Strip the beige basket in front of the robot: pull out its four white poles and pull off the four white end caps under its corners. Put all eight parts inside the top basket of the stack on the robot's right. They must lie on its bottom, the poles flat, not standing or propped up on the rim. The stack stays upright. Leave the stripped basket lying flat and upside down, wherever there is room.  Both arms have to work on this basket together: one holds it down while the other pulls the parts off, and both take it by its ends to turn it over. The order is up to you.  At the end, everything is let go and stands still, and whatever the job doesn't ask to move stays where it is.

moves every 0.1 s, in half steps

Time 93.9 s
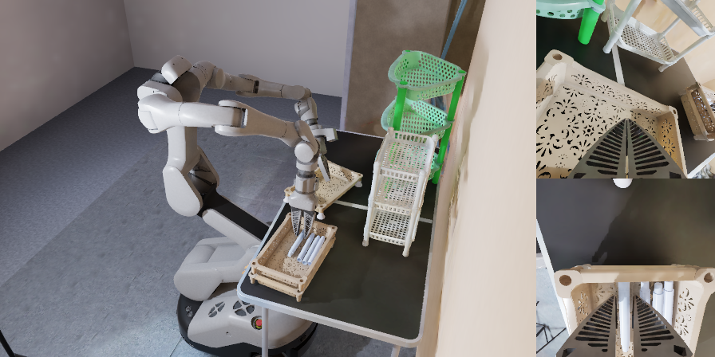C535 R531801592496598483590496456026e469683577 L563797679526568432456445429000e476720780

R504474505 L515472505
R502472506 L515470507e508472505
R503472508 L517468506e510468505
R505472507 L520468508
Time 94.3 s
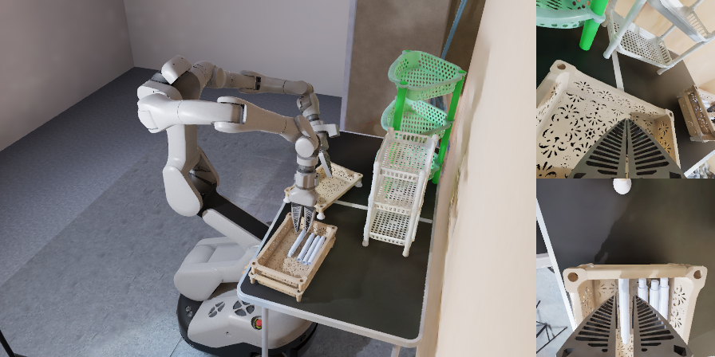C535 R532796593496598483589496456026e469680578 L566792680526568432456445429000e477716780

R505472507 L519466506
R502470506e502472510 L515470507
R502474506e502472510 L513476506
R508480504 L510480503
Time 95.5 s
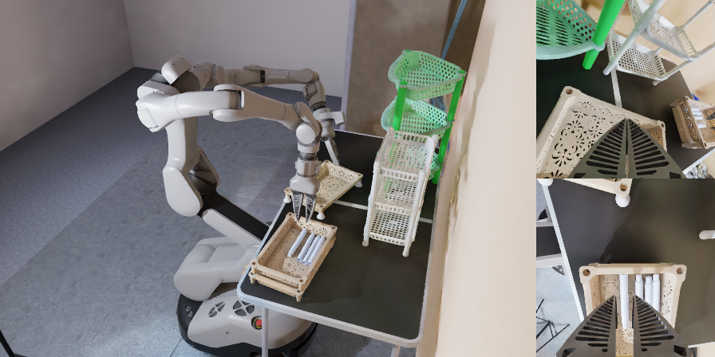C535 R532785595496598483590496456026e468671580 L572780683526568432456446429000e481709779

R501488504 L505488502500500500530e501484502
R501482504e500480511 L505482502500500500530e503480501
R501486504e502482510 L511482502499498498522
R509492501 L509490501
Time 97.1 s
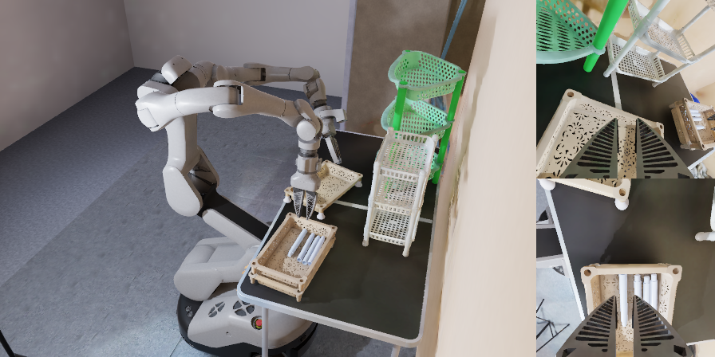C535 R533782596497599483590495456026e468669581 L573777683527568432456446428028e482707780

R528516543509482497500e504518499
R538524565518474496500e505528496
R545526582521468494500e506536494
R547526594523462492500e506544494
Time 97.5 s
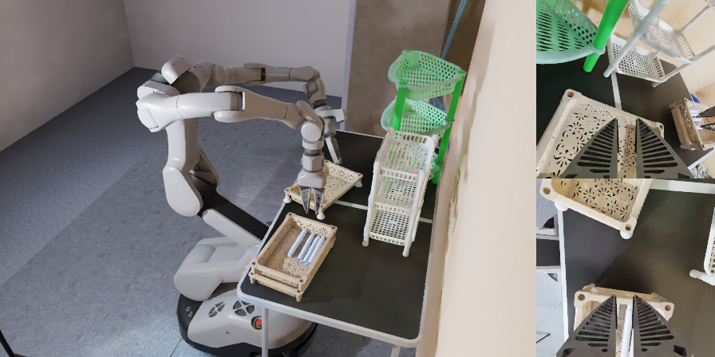C535 R543785609505600494596494474026e469674580 L573777683527568432456446428028e482707780

R542526604525456493500e506550494
R536524606525452493500e504554494
R528520605523450492500e504558494
R515518601523448492500e502560493
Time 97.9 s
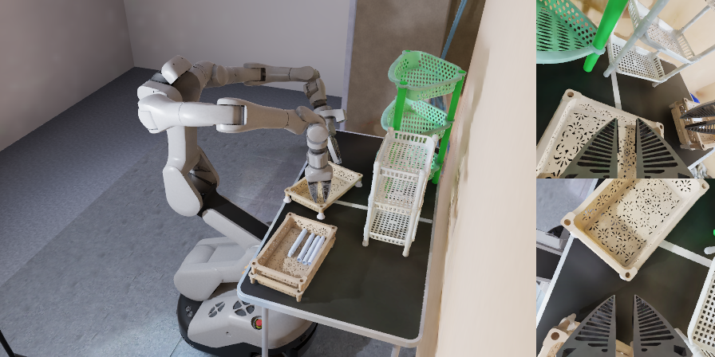C535 R551787631511599513599488507026e470683579 L573777683527568432456446428028e482707780

R503518590521448492500e500562494
R493518575517448494500e498562494
R483520557513448495500e496560495
R475522541511450494500e494558494
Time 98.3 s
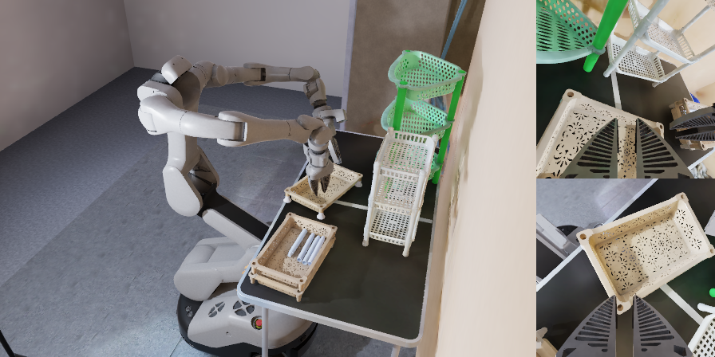C535 R551789645510596527589480541026e470694579 L573777683527568432456446428028e482707780

R470524528506454494500e491554493
R466528512502460495500e490550495
R467530502501464497500e490546497
R469530492499470498500e491540499
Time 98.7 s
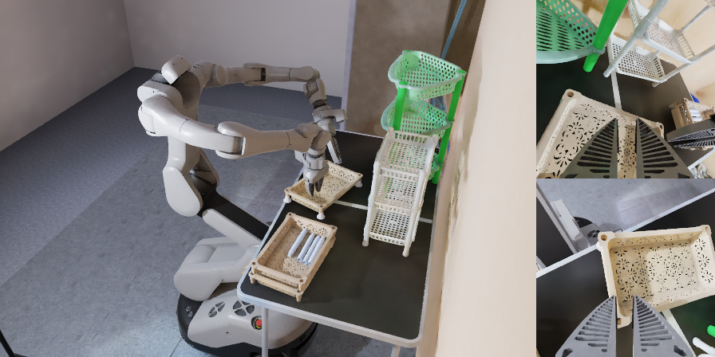C535 R546792647506595531573475564026e468703578 L573777683527568432456446428028e482707780

R472528489499476498500e493532498
R479524489500482500500e493524498
R486516490498490501500e496516501
R494508494e498508501
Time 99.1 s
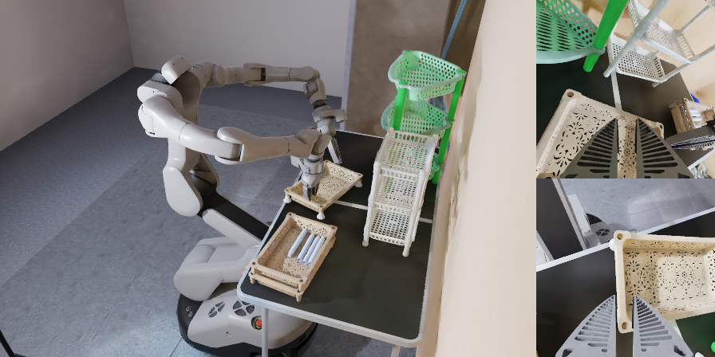C535 R543796646503595531565475571026e467706578 L573777683527568432456446428028e482707780

R496504499
R497504499
R497504499
R497504497
hold
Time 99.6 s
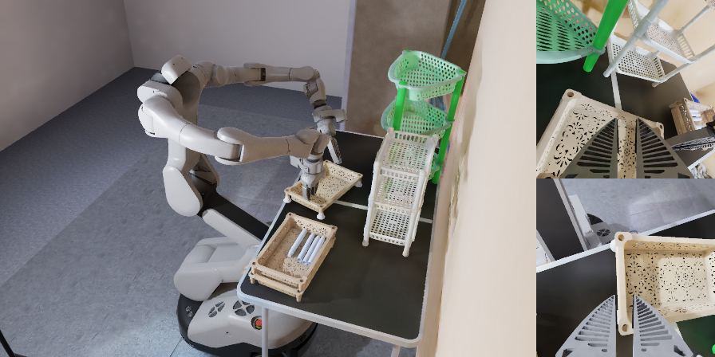C535 R542796646503595530565475572026e467707578 L573777683527568432456446428028e482707780

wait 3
Le500500500
L504504501501502497500e504500499
L510510503501504497500e509502495
L515512507503506497500e514502491
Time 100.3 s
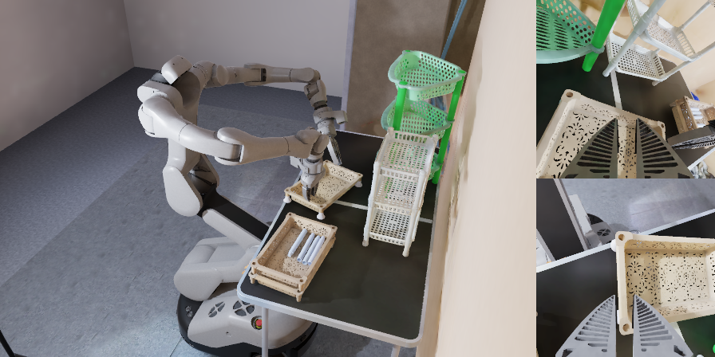C535 R542796646503595530565475572026e467707578 L573779683526568432454446429028e483707779

L520514508505506496500e517500489
L518518508505508496500e520500486
L521518511507510495500e522500484
L521520516508510497500e527498482
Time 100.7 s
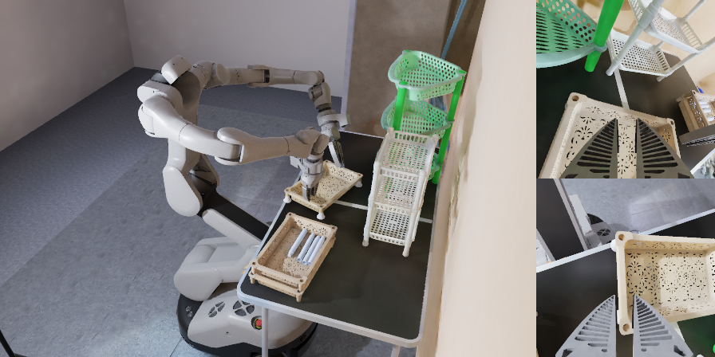C535 R542796646503595530565475572026e467707578 L576784685523570433448451430028e487707776

L521520516509512497500e529494479
L520520520512512498500e530492476
L519516523513512500500e533490475
L516514526513514500500e533488473
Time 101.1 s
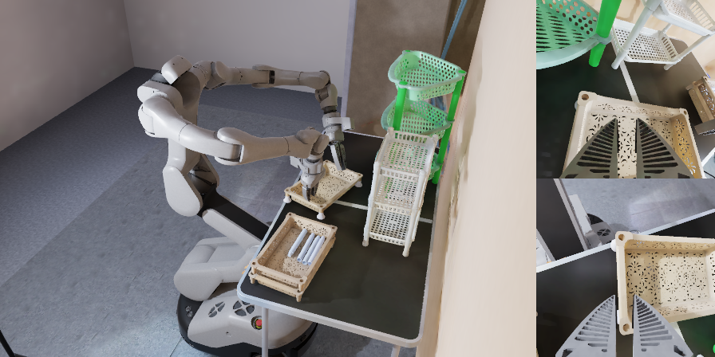C535 R542796646503595530565475572026e467707578 L578790689517576437441457432028e493706771

L515512531515514501500e533484473
L515508535516512503500e532482471
L516498539516510503500e530478472
L517494541518508502500e527476475
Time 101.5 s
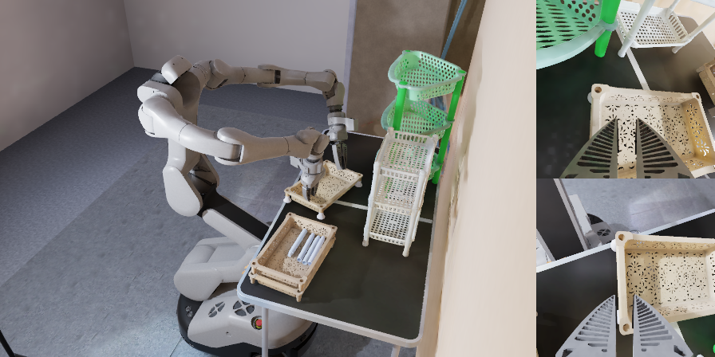C535 R542796646503595530565475572026e467707578 L580794697510583446436464433028e499703766

L516490543518508502500e525476476
L514486544516506503500e523476477
L513482542516504503500e522474477
L512480540516502503500e518476481
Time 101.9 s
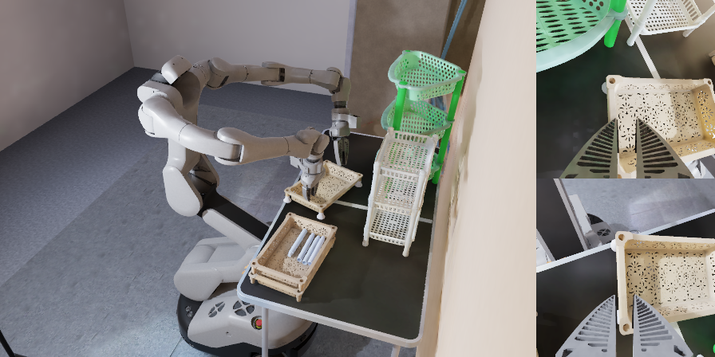C535 R542796646503595530565475572026e467707578 L581793705505589455433470432028e503699762

L513478536511500502500e517478481
L511482530510500503500e512482485
L509484524509500501500e509486488
L507488512e504492494
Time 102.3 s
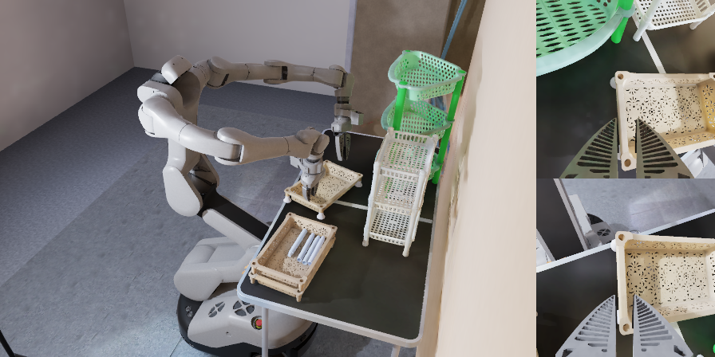C535 R542796646503595530565475572026e467707578 L582790710503592462432473431028e506696759

L505494509e501496497
L502500506
L502500506
L502500506
L502500506
L502500506
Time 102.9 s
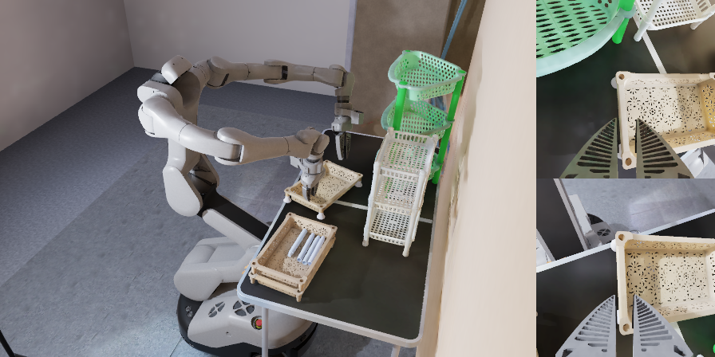C535 R542796646503595530565475572026e467707578 L582790711503592462432474431028e506695759

hold
hold
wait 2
R501508502 L501510496
R502514506 L501522491
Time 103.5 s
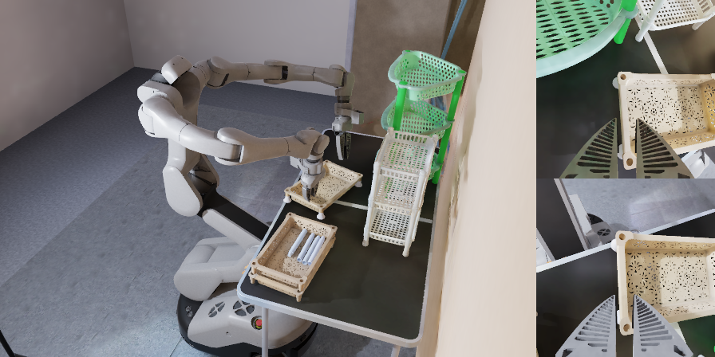C535 R542796646503595530565475572026e467707578 L583790711504593462433474431028e506695759

R503518508 L497530486
R503520508 L496532482
R500522506e506488506 L497532480e507494489
R499522509e506486506 L497530480e509490488
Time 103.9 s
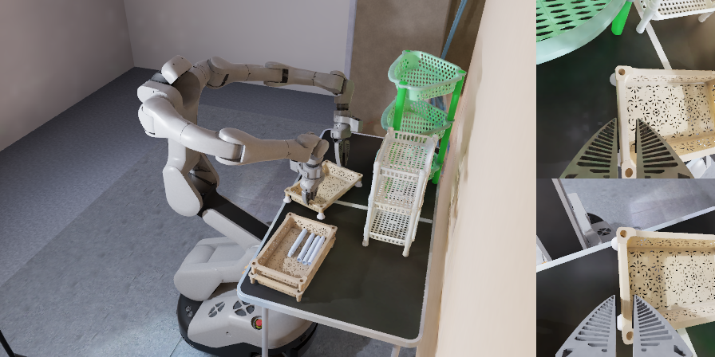C535 R542802646503595530566476571026e468708579 L582798709502593463433474430028e507697757

R508506510 L510514486
R506508511 L505520483
R501508508 L499518485
R498514507 L498518484
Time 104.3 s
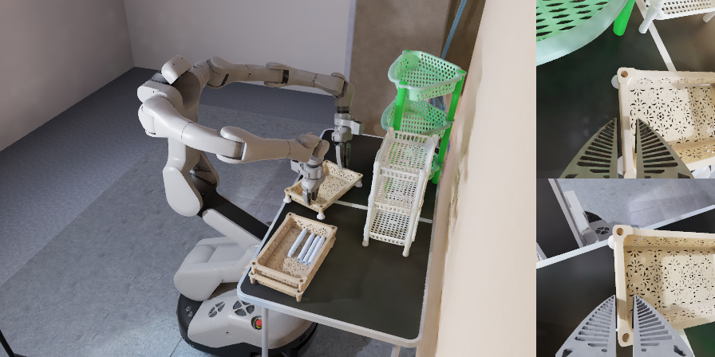C535 R543803648503595530566475571026e469708580 L583801708504593463433475430028e508698755

R500518506 L499522481
R498520507e505498509 L497528480e508502486
R498514507e504492505 L496518484e505494492
R503496508502498499495 L505498492497500499495
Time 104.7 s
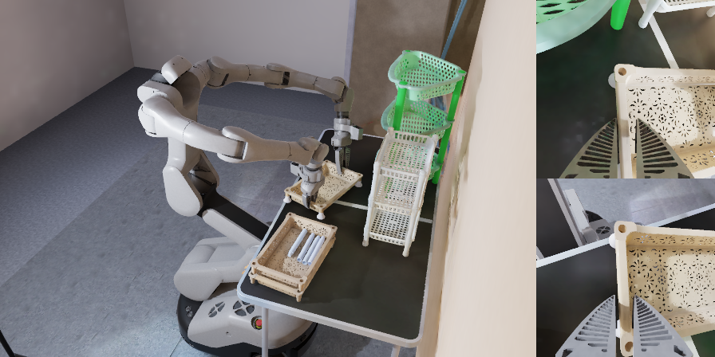C535 R543807648503595530566476571026e469708581 L582806706503593463433474430028e508698754

R504492505502498499495 L506494494497500499495
R501496504502498499495 L500498494498500501495
R501496504502498499495 L499500492498502501495
R501496504502500499495 L498498490498502501495
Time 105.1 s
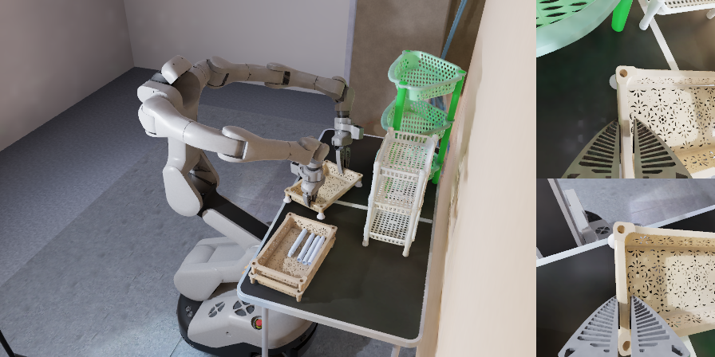C535 R543807648503595530565475572017e469708582 L583805706503593463433474430020e509698753

R501498502500500500495 L500498494500500500495
L499500496500500500495
L497500497500500500495
hold
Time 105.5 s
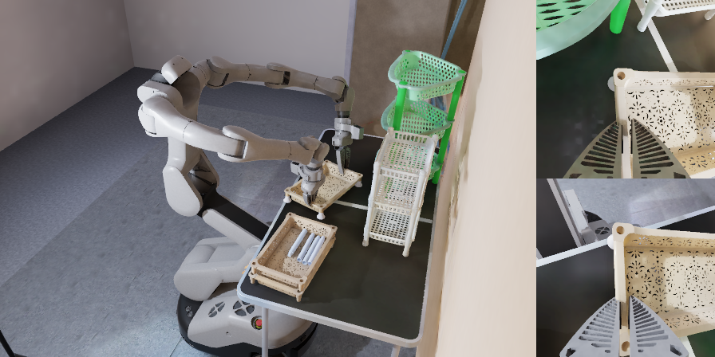C535 R543806649503595531565475572013e469708582 L583805705503593463433474431014e509698753

hold
hold
hold
R500500500500500500495 L500500500500500500495
R500500500500500500495 L500500500500500500495
